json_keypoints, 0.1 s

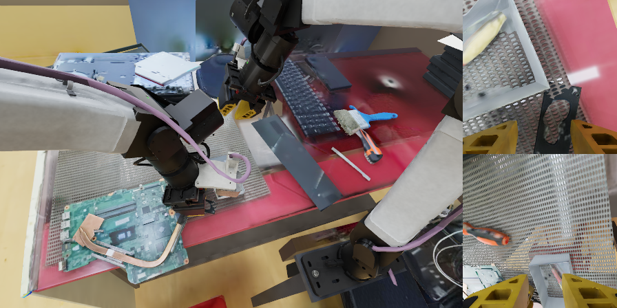R 328 -170 119, 8 31 -95, -14 -94 -32, 25. L 190 -78 22, -8 -35 -93, -96 28 -2, 39. Camera -21 -29 463, 55 -25 -79, -26 -96 13
{"right": {"points": [318.5, -206.7, 233.1, 330.8, -148.9, 126.3, 324.5, -190.8, 112.2]}, "left": {"points": [200.3, -36.5, 134.0, 161.6, -69.8, 21.4, 218.8, -86.4, 22.4]}}

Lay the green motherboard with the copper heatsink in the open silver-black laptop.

{"right": {"points": [318.4, -206.7, 233.1, 330.6, -149.3, 126.1, 324.4, -190.6, 112.3]}, "left": {"points": [197.0, -34.9, 123.3, 159.1, -65.8, 10.3, 212.0, -80.2, 9.8]}}
